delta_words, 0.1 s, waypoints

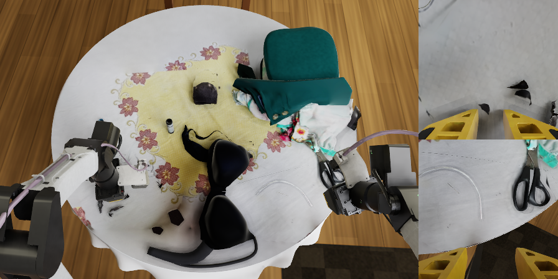R 308 751 239, -16 92 37, 92 0 39, 38. L -247 891 289, 1 100 -1, 21 -1 -98, 19. Camera 904, 1 90 45, 100 -1 0

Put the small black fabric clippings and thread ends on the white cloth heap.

R right 0 tipaway 0 open 1 L right 3 up 19 away 13 tipaway 0 open 1
